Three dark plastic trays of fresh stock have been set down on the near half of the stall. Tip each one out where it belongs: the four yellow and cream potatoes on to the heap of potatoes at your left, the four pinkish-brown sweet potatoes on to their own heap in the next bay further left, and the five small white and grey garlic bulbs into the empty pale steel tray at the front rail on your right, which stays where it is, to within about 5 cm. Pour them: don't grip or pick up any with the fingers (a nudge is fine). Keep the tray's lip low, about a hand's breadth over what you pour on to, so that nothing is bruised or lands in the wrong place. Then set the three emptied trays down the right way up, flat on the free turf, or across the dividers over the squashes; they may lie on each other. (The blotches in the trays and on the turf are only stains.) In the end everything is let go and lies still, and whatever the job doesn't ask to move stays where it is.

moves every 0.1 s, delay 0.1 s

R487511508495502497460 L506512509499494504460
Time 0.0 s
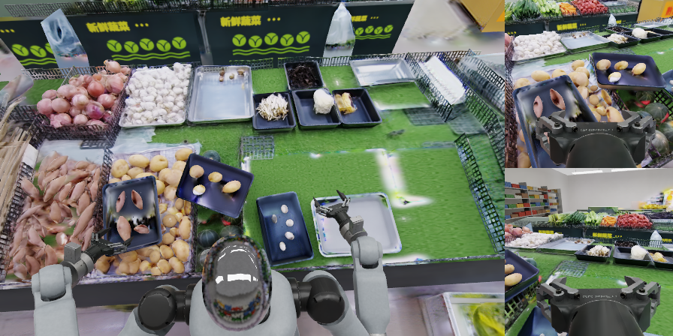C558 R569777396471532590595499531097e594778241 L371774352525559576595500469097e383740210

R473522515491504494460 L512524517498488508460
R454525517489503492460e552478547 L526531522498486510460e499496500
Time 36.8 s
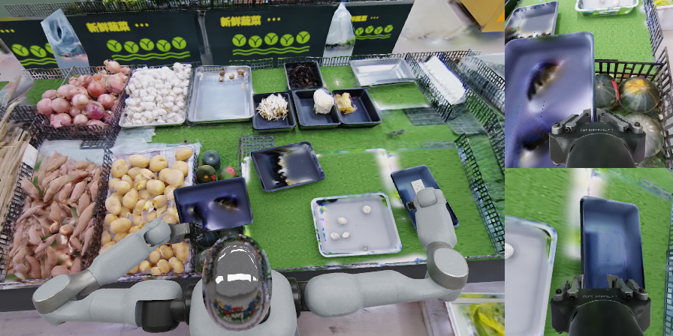C558 R686821401533588536590460516043e631720296 L447823369555577532520526405030e349735279

L491466484500501501514
L492459486
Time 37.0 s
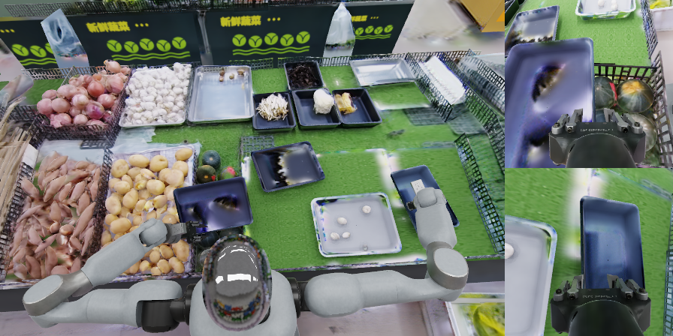C558 R686821401533588536590460516043e631720296 L445816366555577532519526405042e348726277

L493456487
L495457493
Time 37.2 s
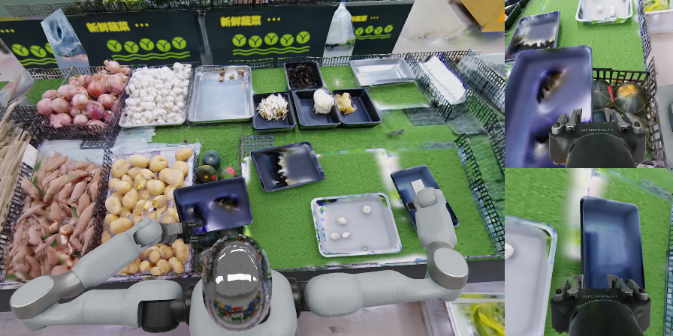C558 R686821401533588536590460516043e631720296 L444806363555577532519526405043e348716274

L497461495
L499472498e504473493
